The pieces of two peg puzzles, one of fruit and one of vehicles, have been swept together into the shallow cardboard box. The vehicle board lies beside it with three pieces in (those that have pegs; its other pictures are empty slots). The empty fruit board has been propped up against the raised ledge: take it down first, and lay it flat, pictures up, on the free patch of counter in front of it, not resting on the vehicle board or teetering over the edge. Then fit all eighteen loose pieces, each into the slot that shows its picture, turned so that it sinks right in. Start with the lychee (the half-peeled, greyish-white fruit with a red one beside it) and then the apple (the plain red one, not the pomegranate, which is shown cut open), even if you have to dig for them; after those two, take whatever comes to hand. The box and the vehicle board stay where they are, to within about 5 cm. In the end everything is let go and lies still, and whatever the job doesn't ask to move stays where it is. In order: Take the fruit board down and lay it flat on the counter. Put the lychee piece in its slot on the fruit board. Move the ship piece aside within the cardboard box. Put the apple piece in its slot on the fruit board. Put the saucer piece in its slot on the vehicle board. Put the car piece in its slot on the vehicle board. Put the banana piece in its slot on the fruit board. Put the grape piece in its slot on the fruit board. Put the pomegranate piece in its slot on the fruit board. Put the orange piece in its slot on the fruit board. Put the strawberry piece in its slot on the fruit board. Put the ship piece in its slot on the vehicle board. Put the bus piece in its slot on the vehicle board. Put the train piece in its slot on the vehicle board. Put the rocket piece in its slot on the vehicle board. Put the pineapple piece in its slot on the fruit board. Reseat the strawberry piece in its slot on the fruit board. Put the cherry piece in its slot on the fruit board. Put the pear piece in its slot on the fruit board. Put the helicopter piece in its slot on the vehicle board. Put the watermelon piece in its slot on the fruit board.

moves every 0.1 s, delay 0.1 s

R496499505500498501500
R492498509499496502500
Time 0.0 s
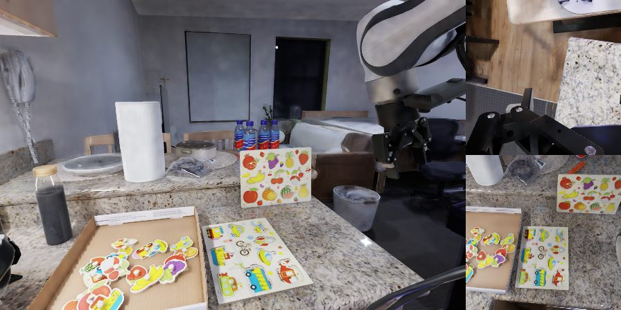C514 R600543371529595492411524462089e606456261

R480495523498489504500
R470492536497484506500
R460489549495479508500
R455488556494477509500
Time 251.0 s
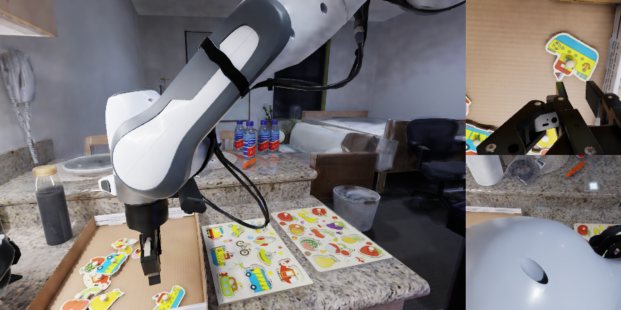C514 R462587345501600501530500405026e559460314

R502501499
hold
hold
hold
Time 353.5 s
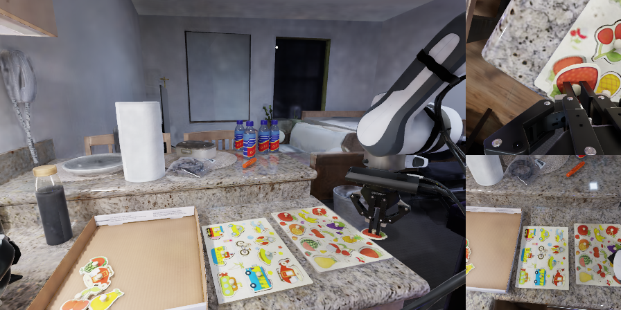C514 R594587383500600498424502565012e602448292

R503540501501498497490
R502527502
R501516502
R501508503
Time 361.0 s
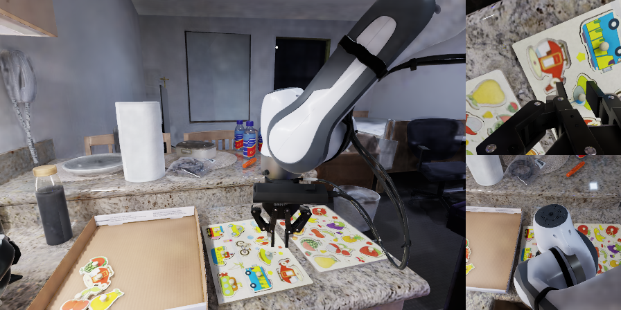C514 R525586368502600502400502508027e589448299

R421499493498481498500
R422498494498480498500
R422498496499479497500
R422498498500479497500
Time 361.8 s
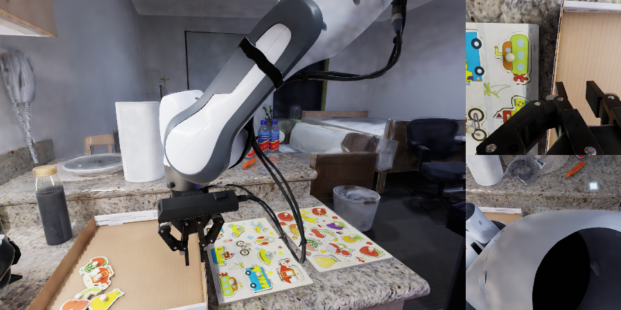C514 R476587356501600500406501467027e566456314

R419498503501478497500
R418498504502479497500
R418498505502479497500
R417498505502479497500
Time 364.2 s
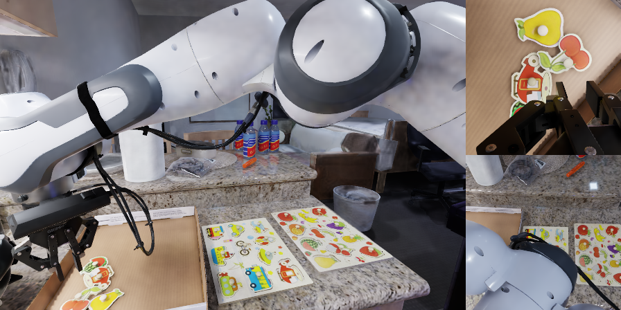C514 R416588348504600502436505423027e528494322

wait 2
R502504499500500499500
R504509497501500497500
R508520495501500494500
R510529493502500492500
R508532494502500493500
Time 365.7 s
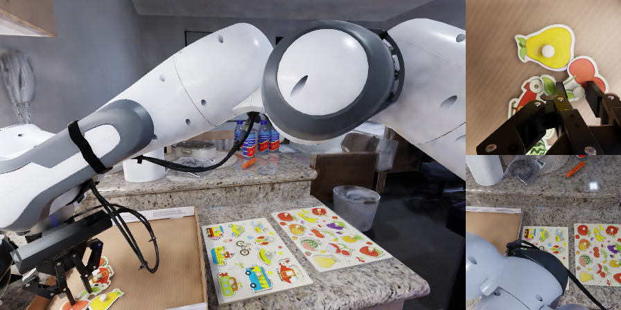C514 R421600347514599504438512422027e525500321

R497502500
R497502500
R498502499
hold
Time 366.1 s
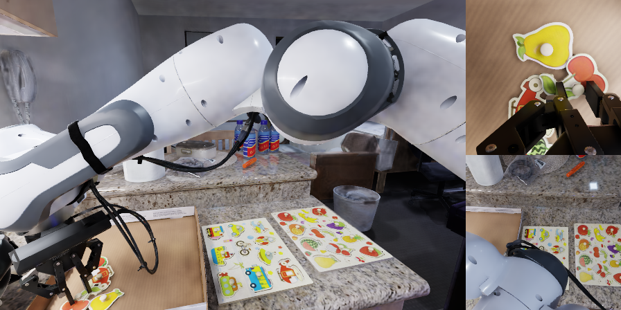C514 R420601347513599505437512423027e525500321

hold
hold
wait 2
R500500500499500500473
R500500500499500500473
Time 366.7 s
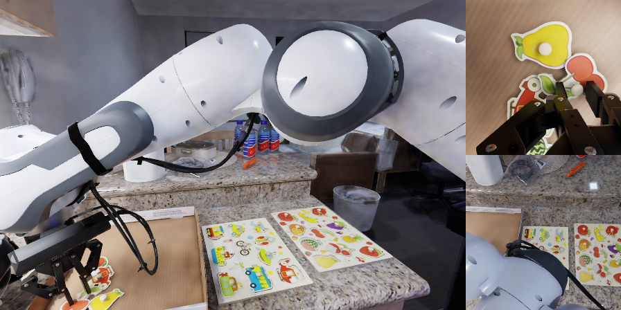C514 R420601347512599505437512424025e525501321

R500500500499500500476
R501500500499500500487
R501500500499500500487
R501500500499500500487
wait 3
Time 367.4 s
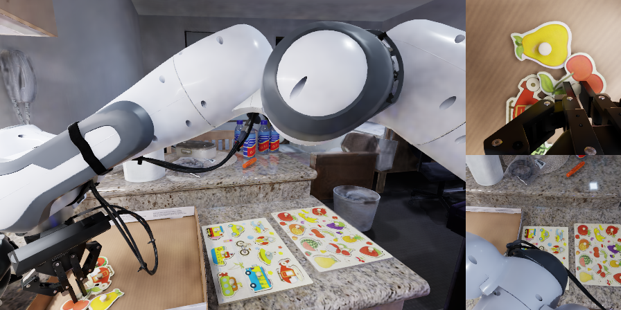C514 R420601347512599505437511424012e525501321

hold
R500496499
R499492499
R499480498499500501490
R498469498499500503490
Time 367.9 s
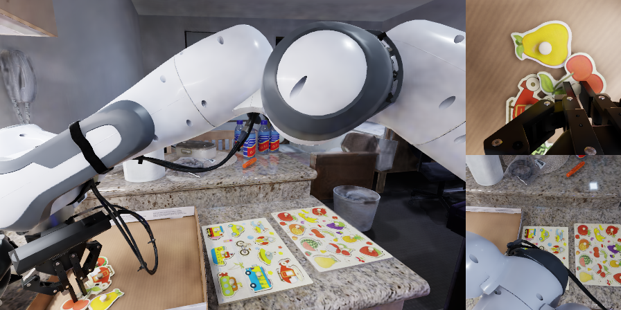C514 R420600347512599504436511424012e525500322

R500461498498499506490
R502455498497499508490
R506462497497499507490
R511470496498499506490
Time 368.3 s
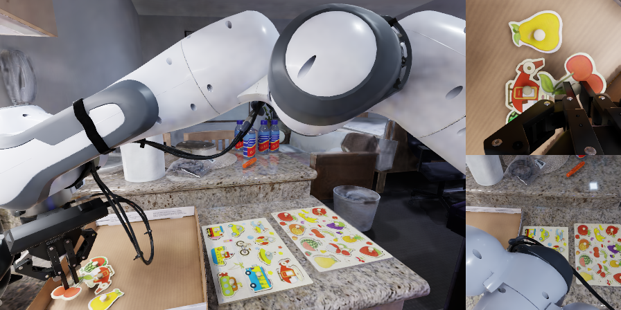C514 R416592348505600503435506424012e527497322

R513482495498499503490
R513491494
R512495494
R510496494
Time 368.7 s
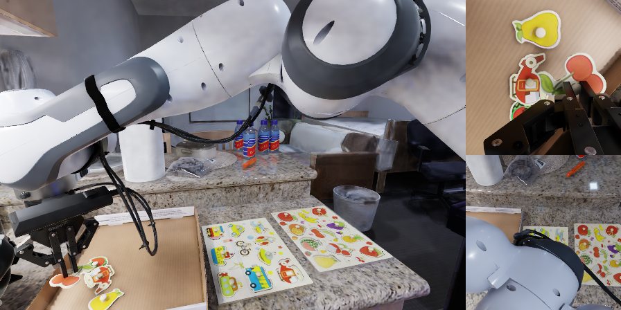C514 R417587348501600502435502424012e530491323

R509496495
R508494495
R508494496
R507497498
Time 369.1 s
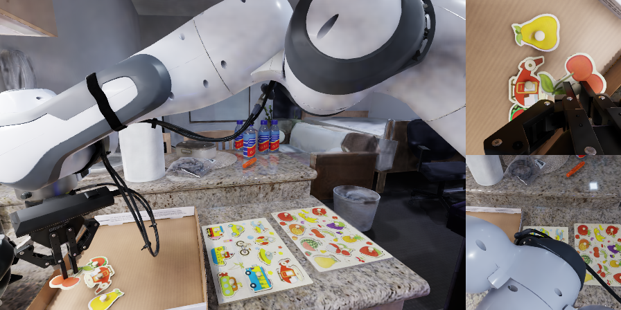C514 R418586347501600501435501424012e531490323

R505500499
R503502500
R501503501
R499502501
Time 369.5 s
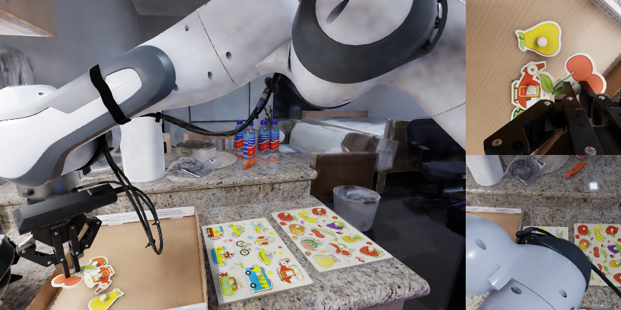C514 R419585346501600500436501423012e532487323

R498501501
R498500501
R498500500
R498500500
R498500500
R498500500
R498500500
R498500500
R504500502501501500490
R510500505500503500490
R528500512500507500490
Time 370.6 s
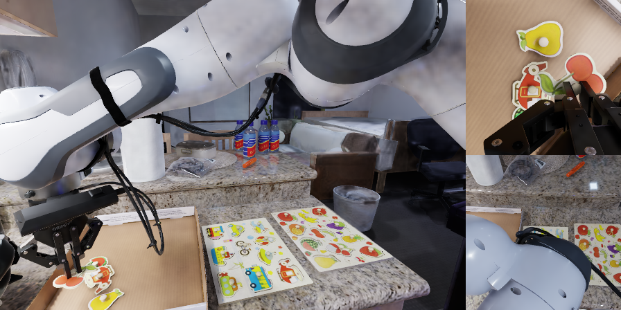C514 R420586347501600501436502423012e533487323

R545499518500510500490
R566498524500515499490
R581497527500518499490
R589496526501519499490
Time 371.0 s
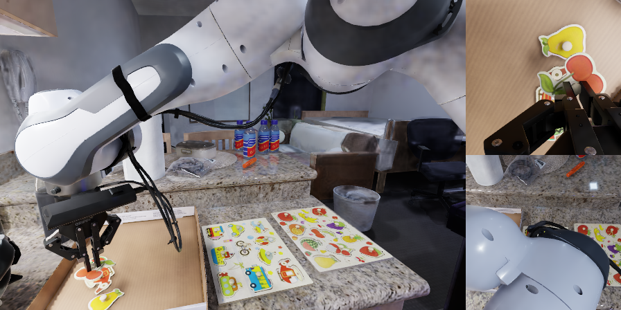C514 R429586353501600500429501429012e538481324

R593496524501520499490
R594496521501520498490
R594497519501520498490
R592497519501519499490
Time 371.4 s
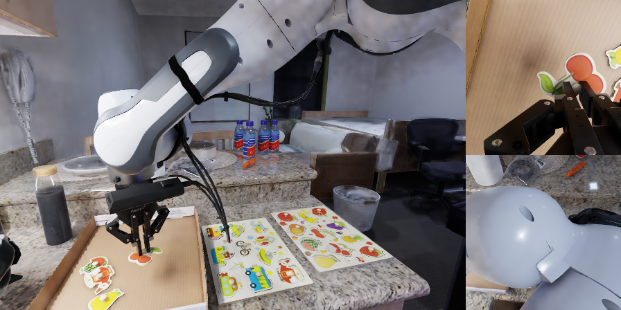C514 R452586364502600500417502444012e551469324

R590497518501519499490
R589498518501519499490
R588498518501520499490
R586498518501520500490
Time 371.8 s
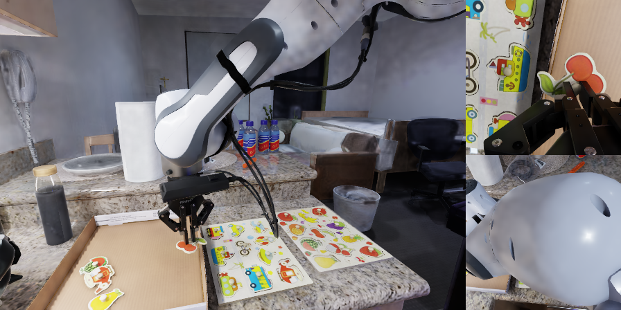C514 R477586374503600499408503460012e563460321

R584498518502519500490
R583498519502519500490
R582498518501519499490
R581498518501519499490
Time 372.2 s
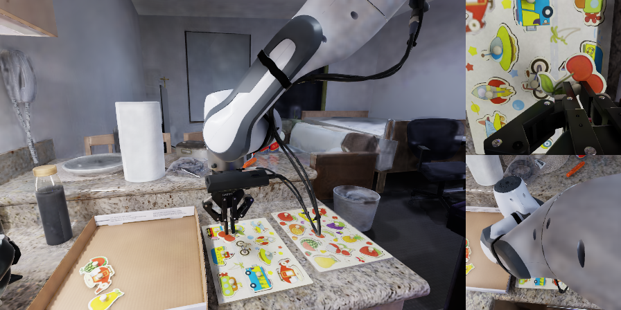C514 R501586383503600499402503478012e573455317

R580499519501519499490
R579500519501518499490
R578501519501518499490
R576503520501518499490
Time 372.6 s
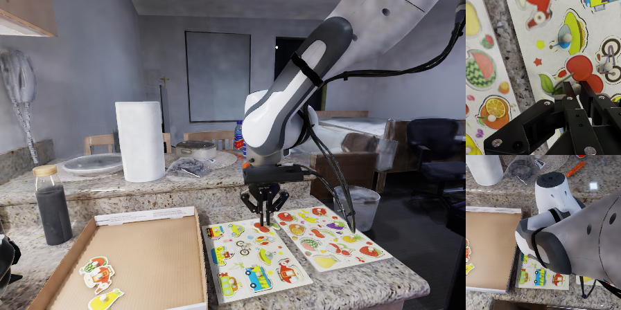C514 R526585393504600499400504498012e581452315

R575505520501517499490
R575508521501517499490
R575511521501516499490
R569516520501514499490
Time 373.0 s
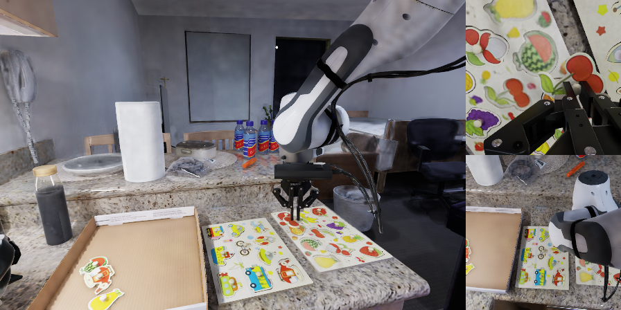C514 R549587401504600499402504518012e586451315

R562521518501512499490
R545529513500509498490
R531535508500506498490
R515534503499502498490
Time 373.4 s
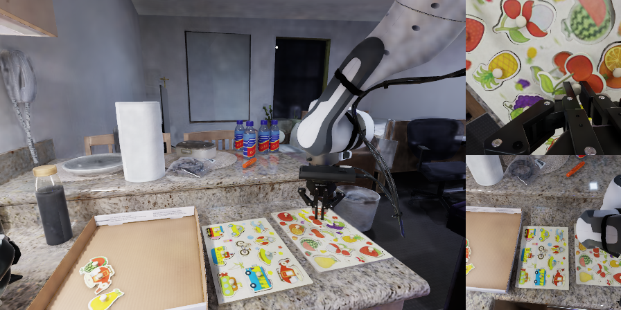C514 R568591408504600500405503532012e588452318

R505530500
R500521499
R499512499
R498507499
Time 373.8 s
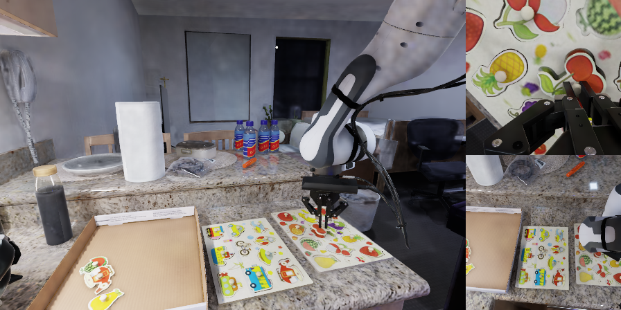C514 R571598408505600500406504534012e587454324

R498504500
R498504499
R498504499
R498504499
R499503500
R500502501
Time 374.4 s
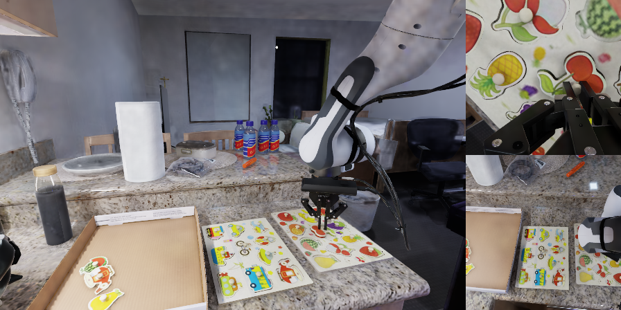C514 R571599408505600499406505533012e587454324

R501501502
R501500502
hold
hold
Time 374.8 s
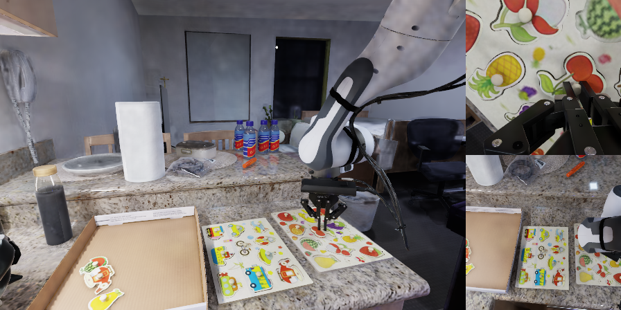C514 R571599408505600499406505533012e586454325

hold
hold
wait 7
R500500499499501499490
hold
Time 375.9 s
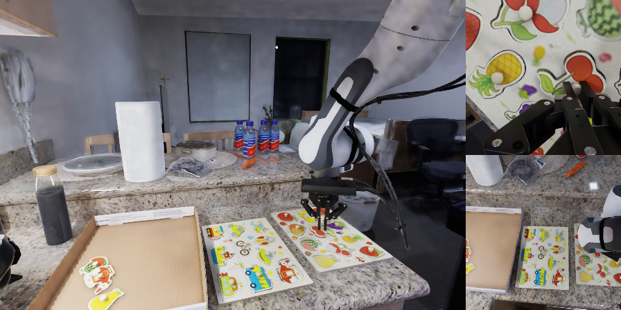C514 R571599408505600499406505533012e586454325

hold
hold
hold
hold
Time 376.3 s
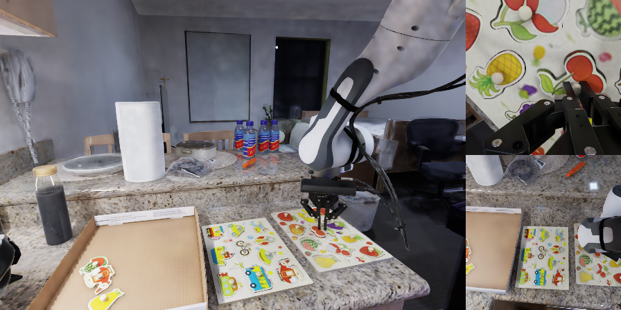C514 R571599408506600499406506533012e586454325

hold
hold
hold
hold
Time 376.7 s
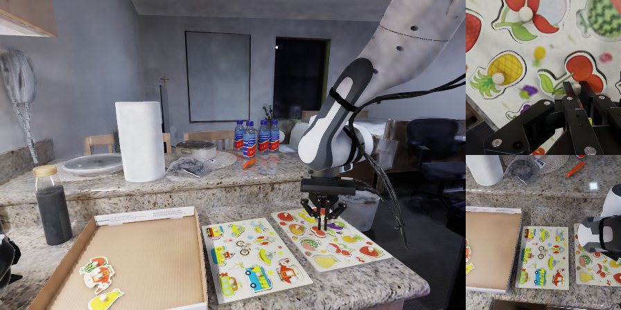C514 R571599408506600498406506533012e586455325

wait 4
R500503500
R500506500
R500506500
R500505501
R500503502
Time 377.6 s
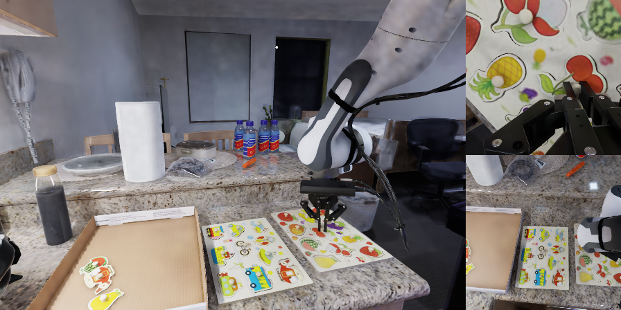C514 R571600407506600497406507533012e586455326

R500502502
R499501502
R499501502
R499501502
R499501502
R499501502
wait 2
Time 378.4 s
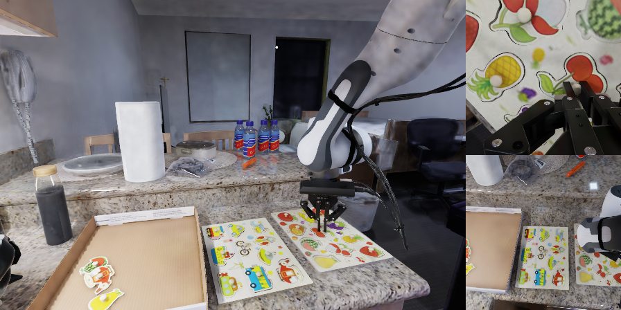C514 R571601408506600498406507533012e586455326

hold
hold
hold
R501501499500500500514
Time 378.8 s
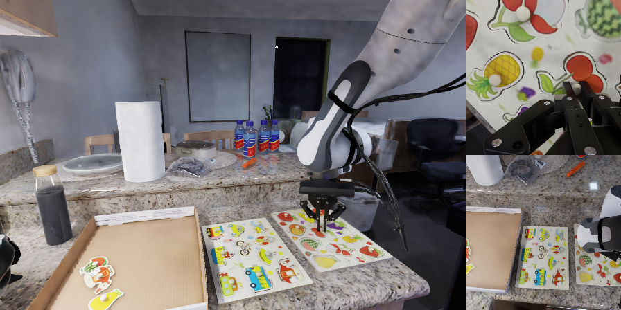C514 R570601408506600498406506533012e586455326

R501501499500500500514
R501501499500500500514
R501501498499500500506
R500501498
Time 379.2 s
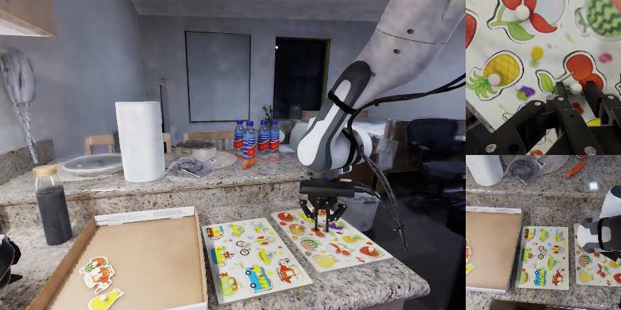C514 R571601408506600499406506533026e586455326

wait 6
R500493498
R500486498
R496474496499499500500
R492462495499497500500
R474455489500492501500
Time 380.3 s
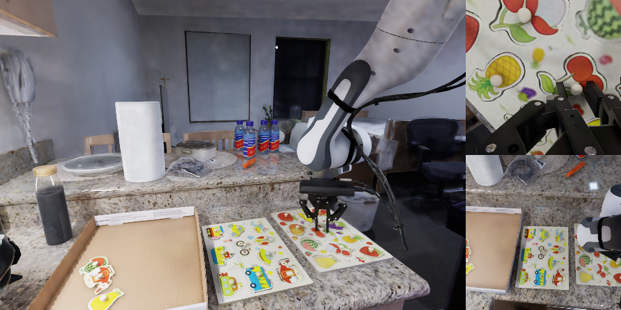C514 R570600408507600497406507533026e586455325

R458452483501486501500
R442458475501481502500
R434465469500477502500
R432474466500476501500
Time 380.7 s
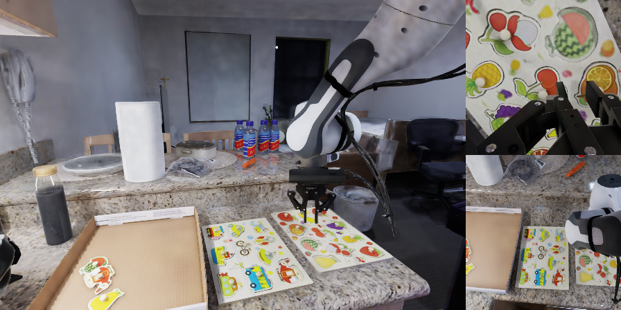C514 R557590403506600497402506521026e586452318

R432481465500475501500
R432485465500475502500
R433488467499475502500
R432488469499475502500
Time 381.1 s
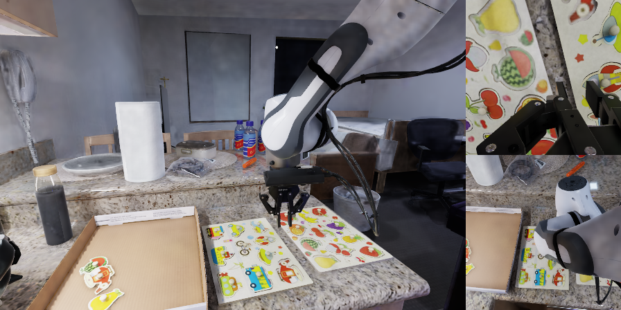C514 R535588392506600498400506497026e583451314

R430489472499475502500
R428492473499475502500
R426494474499475501500
R426496475499475501500
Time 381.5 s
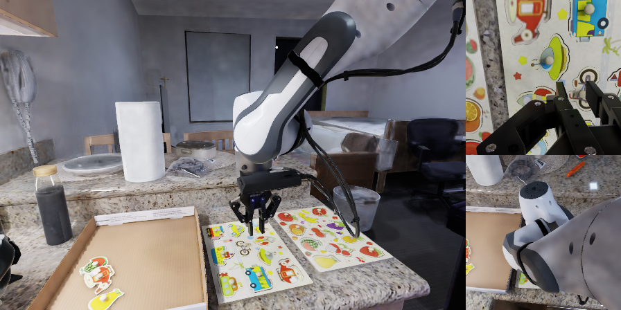C514 R513586381504600500404504472026e578452313

R426496476499475501500
R426496477499474501500
R426496478500474500500
R425496479500474500500
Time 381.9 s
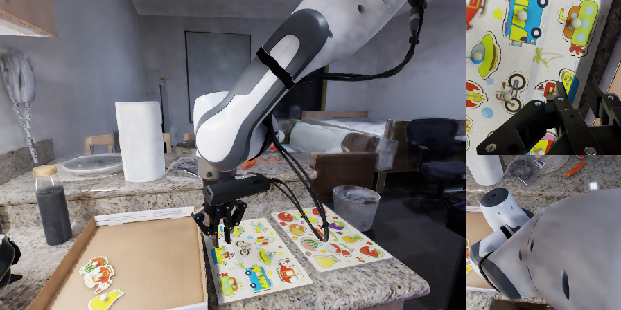C514 R491587370503600499414502449026e570455316

R424496479500474500500
R423496480500474500500
R423496480501474500500
R422496480501474500500
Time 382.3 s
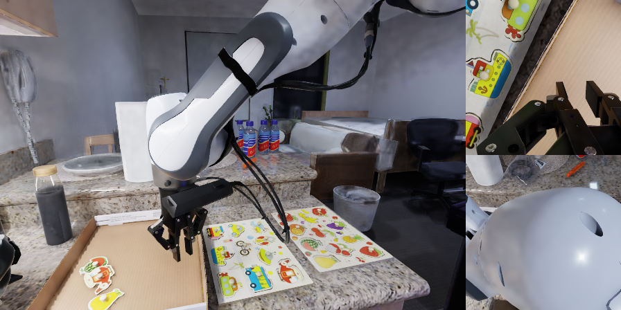C514 R469588360502600499429501429026e561460319

R421495480501474500500
R423495482501475500500
R426495484501477501500
R435495489501480501500
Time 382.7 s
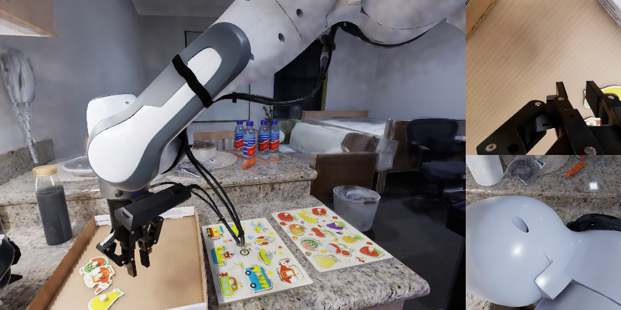C514 R448589351502600500449501414026e550468322

R444494492501483501500
R458492498501487500500
R468491502501490500500
R479489506501494500500
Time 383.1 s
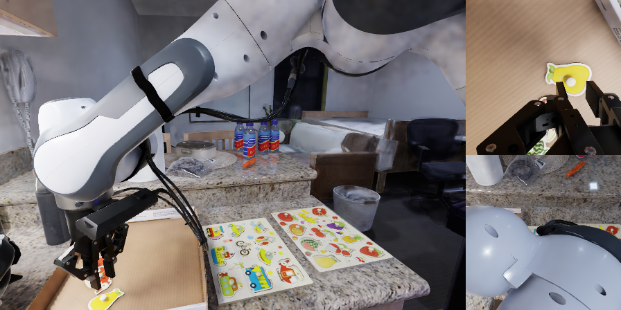C514 R434590345502600499462500407026e541477323

R486488508501496501500
R491487509502497501500
R494487508502497501500
R495487507502497501500
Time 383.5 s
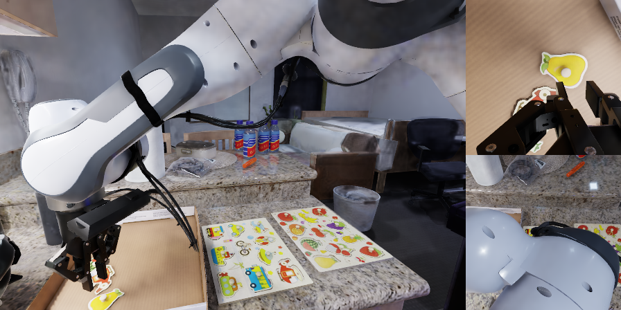C514 R431591345502600499464500407026e539479324

R495487507502497500500
R496488506
R497492504
R499496502
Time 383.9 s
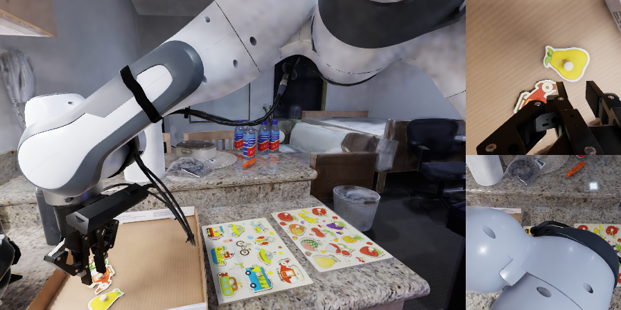C514 R430588347502600501466501406026e539479324

hold
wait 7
R502506499
R505512498499500501500
R508524497
